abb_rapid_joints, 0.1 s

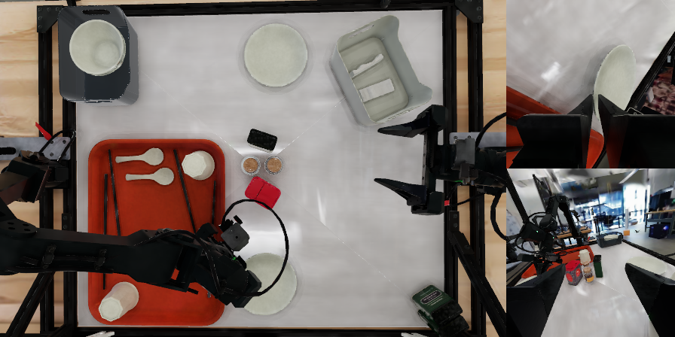R joints -1 5 1 0 7 10, 27 -217 173, 14 99 -6, 97 -15 -17, 80. L joints -22 114 67 -11 11 -74, -204 37 36, -37 -44 -82, -53 -62 57, 5. Camera 6 -9 697, 0 3 -100, -1 -100 -3
T_ROB_R: MoveAbsJ [-1.2,4.8,1.1,-0.3,6.7,9.6], vmax, fine, tool0;
T_ROB_R: g_MoveTo 79.8;
T_ROB_L: MoveAbsJ [-22.1,113.7,67.2,-10.9,10.7,-74.5], vmax, fine, tool0;
T_ROB_L: g_MoveTo 5.4;

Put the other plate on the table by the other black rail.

T_ROB_L: MoveAbsJ [-22.5,115.1,69.4,-14.2,9.6,-74.3], vmax, fine, tool0;
T_ROB_L: g_MoveTo 0.0;
